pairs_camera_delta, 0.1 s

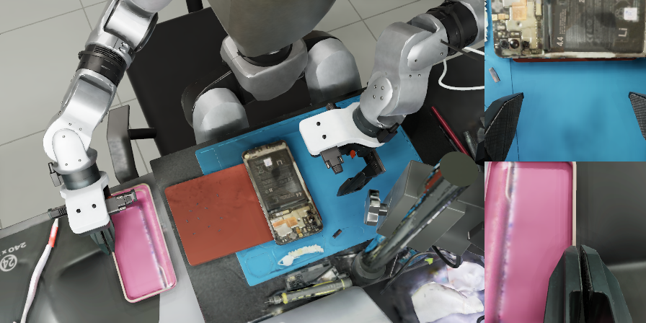R -190 123 797, 23 90 37, -94 30 -16, 2. L 122 6 801, -35 53 77, -33 -84 43, 82. Camera 766, 0 -46 -89

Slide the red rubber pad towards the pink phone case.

R: position x=+3 y=+2 z=+2 rotation rx=-0.2 ry=+0.5 rz=-0.2 grip=-2 | L: rotation rx=-0.1 ry=+0.0 rz=+0.0 grip=+1
